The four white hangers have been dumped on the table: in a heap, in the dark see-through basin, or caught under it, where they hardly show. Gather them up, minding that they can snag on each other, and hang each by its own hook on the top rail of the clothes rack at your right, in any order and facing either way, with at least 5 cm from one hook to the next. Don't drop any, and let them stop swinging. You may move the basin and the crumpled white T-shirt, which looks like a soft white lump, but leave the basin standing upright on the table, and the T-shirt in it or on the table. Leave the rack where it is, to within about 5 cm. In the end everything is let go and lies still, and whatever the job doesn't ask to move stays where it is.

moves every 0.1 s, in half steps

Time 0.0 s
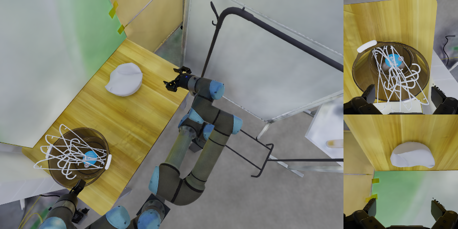C573 R490703368433553552439502420087 L381710225465590527438499422087

R496500501497498501500
R482498498489494509500
R461498496478486516500
R439498495465478522500
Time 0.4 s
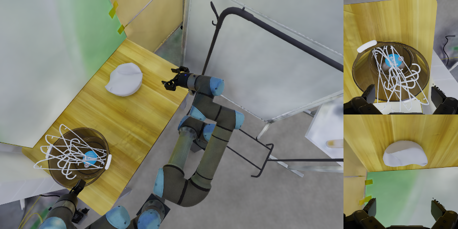C573 R485703368427553543444490418087 L381710225465590527438499422087

R416506491456472525500
R396516485446470524500
R378530473441468520500
R369542463437468513500
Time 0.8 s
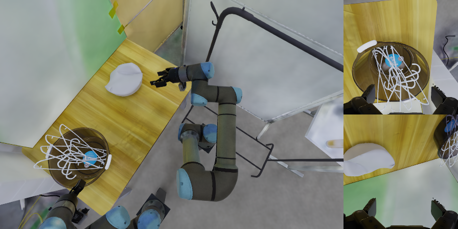C573 R466707364414551510464455418087 L381710225465590527438499422087

R364554451437468507500
R370560440441472502500
R384560437450474498500
R409550443461480496500
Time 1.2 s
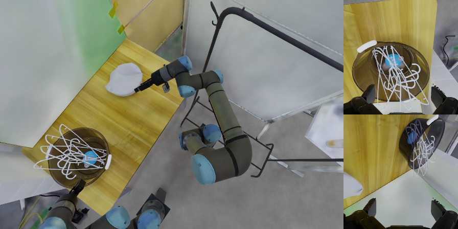C573 R443718354415548476478428435087 L381710225465590527438499422087

R443534462478488497500
R477514482490496497500
R493504496
hold
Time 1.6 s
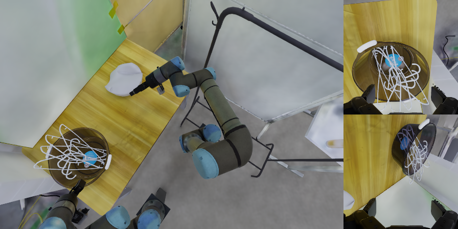C573 R438721350417547470479424439087 L381710225465590527438499422087

hold
hold
R494500500500498500500
R475502500502494494500
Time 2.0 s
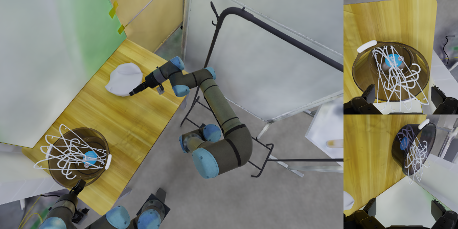C573 R437721350417548470479424439087 L381710225465590527438499422087

R444506498502490486500
R407514495504486480500
R370524487506484477500
R334536475508484475500
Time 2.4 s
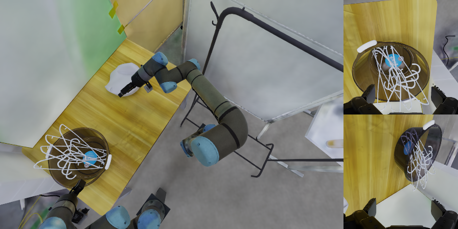C573 R419724349427558464475429434087 L381710225465590527438499422087

R299548453513486475500
R271562423515490480500
R253572385518492485500
R247580347515496492500
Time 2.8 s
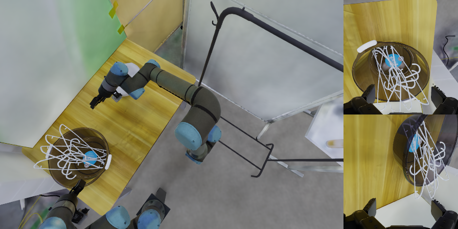C573 R377735333437570466472439426087 L381710225465590527438499422087

R260586316513500498500
R354558374506502500500
R374554364505502504500
R380554345503502505500
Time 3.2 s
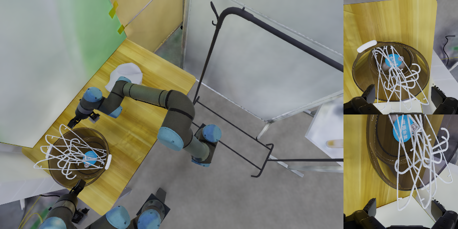C573 R346746306436571471471443423087 L381710225465590527438499422087

R359568294501502509500
R406556337500504506500
R446536396500502506500
R477516455
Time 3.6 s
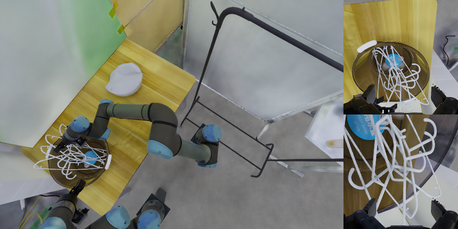C573 R330755279433569472473442423087 L381710225465590527438499422087

R495506490
hold
hold
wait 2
R490508497500500500460
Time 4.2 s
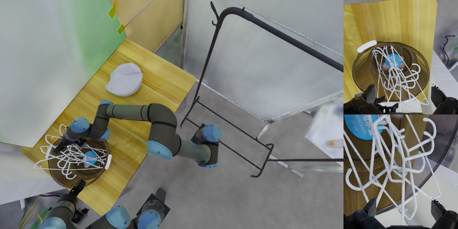C573 R329756278433568472473442423086 L381710225465590527438499422087

R483516494498500499460
R475522492498500499460
R475522492497500501460
R475522492499498502474
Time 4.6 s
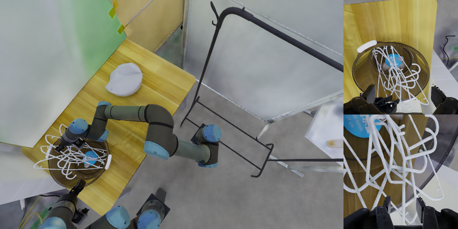C573 R326759277433568471473441424044 L381710225465590527438499422087

R475520492499498502483
R475520492
R479518493
R479520493
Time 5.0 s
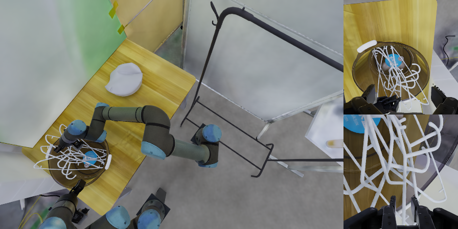C573 R321763276432567471474441424027 L381710225465590527438499422087

R480520491
R478522489
R484516492
R489512494
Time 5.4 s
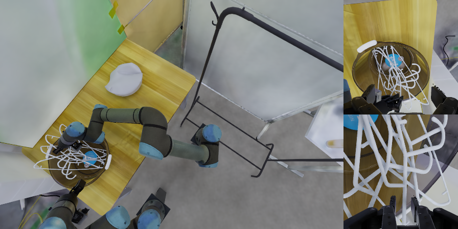C573 R318766274432567471474441424027 L381710225465590527438499422087

R494506498498500499472
R498504499498500499472
R498500499500500500474
R499500502500500500490
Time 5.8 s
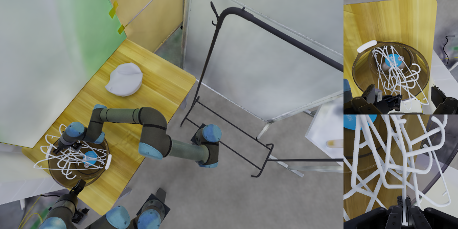C573 R317767274432567470474440424006 L381710225465590527438499422087

R499502502500500500493
R500500500500500500493
R499482502500500500493
R499460502
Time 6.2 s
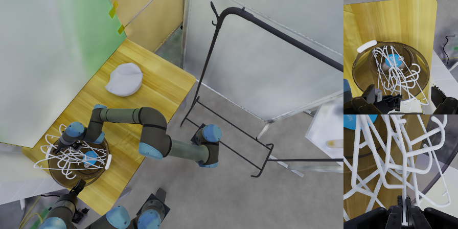C573 R317766274433568470474440424006 L381710225465590527438499422087

R500436500
R500422500
R500420500
R500418500
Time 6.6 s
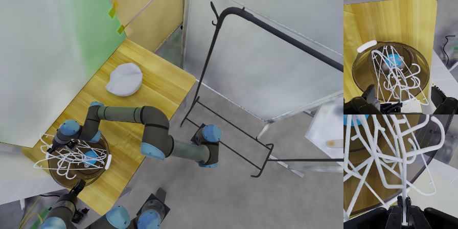C573 R317754274433568470474440424006 L381710225465590527438499422087

R500420500
R500418500
R512410502
R525400502
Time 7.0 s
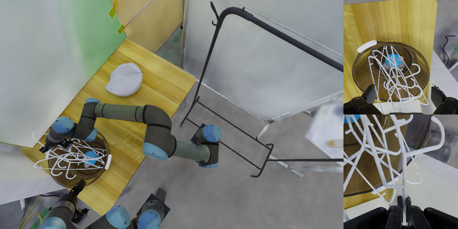C573 R318739274433568470474440424006 L381710225465590527438499422087

R535394503
R535396503
R534396505
R534394505
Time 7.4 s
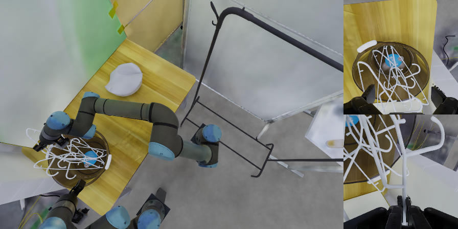C573 R324721275433568470474440424006 L381710225465590527438499422087

R522430503
R510466501
R502494501
R502496501
R502496501
R501494498
R501494498
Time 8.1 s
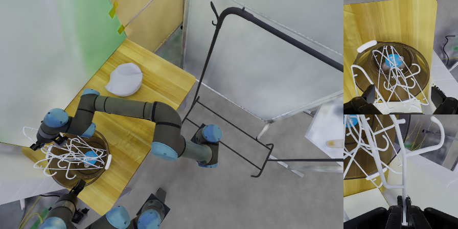C573 R326715275432567470474440424006 L381710225465590527438499422087

hold
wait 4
R504496499
R515480501502504501493
R530458504504508501493
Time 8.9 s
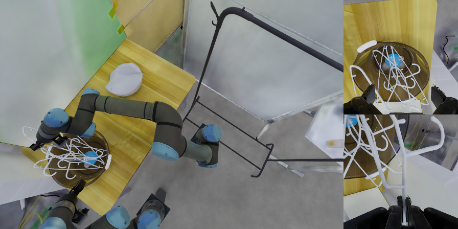C573 R328712275432567471473440424006 L381710225465590527438499422087

R549434505508512502493
R567414507510514503493
R586396507511518506493
R608382512511522506493
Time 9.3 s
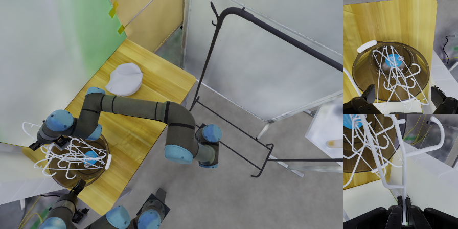C573 R339699276429567480468444424006 L381710225465590527438499422087

R628372515512526508493
R650364518512528508493
R671364523513532513493
R693364528512534514493
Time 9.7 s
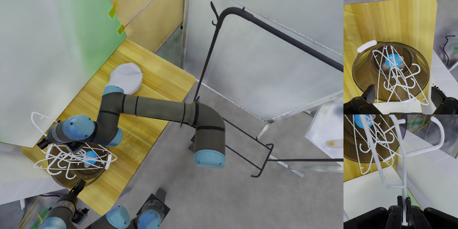C573 R370671280422563501457448427006 L381710225465590527438499422087

R710370533511536516493
R727378539509536518493
R742394546509538518493
R753408550508540521493
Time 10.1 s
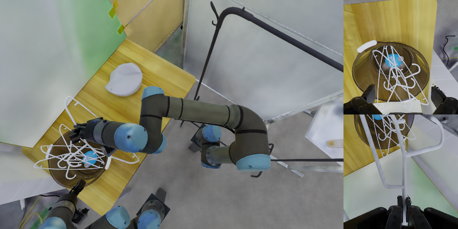C573 R406651286419554521448447434006 L381710225465590527438499422087

R758424553507540523493
R763444559506540525493
R761464565505540525493
R758482566504538527493
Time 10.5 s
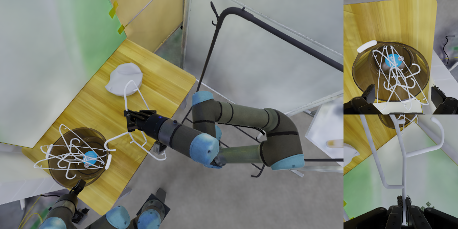C573 R460639298420538546440439448006 L381710225465590527438499422087

R749500567501538528493
R737516567501536528493
R720530566499536527493
R705542563500532525493
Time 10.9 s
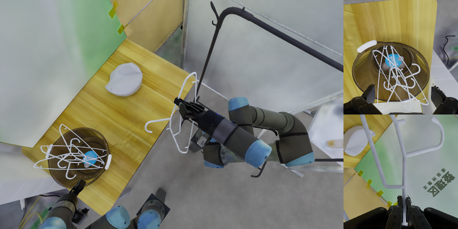C573 R504642310427525564441429461006 L381710225465590527438499422087

R685548559500530525493
R665554556500528525493
R643554551499526523493
R622552544498522520493
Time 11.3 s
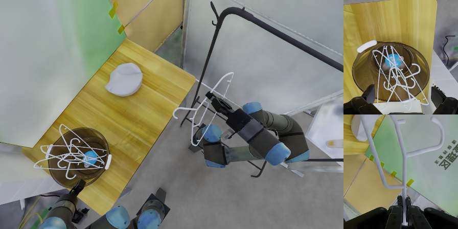C573 R533652320437514576447420471006 L381710225465590527438499422087

R600548535499518516493
R577542528498514514493
R554530520499510510493
R532518513498506506493
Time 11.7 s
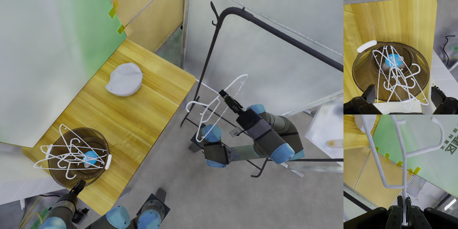C573 R547659325442510581452416476006 L381710225465590527438499422087

R513508506
R504502501
hold
hold
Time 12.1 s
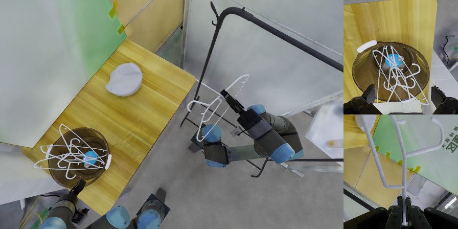C573 R548660326443510581452415477006 L381710225465590527438499422087

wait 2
R512492502501498504493
R546474507503488518493
R601454520505474537493
R655446547505462556493
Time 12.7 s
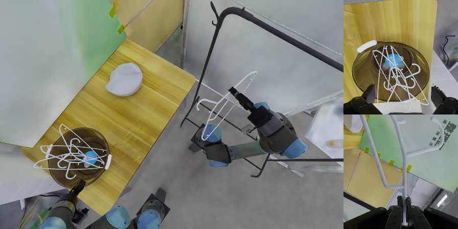C573 R560654328434499575468410471006 L381710225465590527438499422087

R696458590498458571493
R714488642491456579493
R709530697482456580493
R679578738475460576493
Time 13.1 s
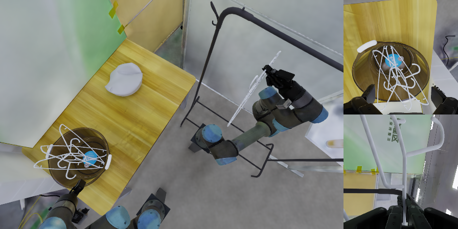C573 R597654356424468556522406476006 L381710225465590527438499422087

R601564661481474546493
R566584663478478541493
R544600668475480538493
R538628698469478543493
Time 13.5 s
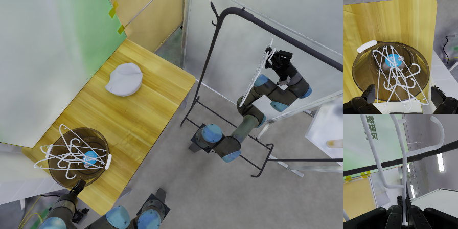C573 R611672389427454551551414496006 L381710225465590527438499422087

R512588624480486523493
R501542555491494510493
R500510513
hold
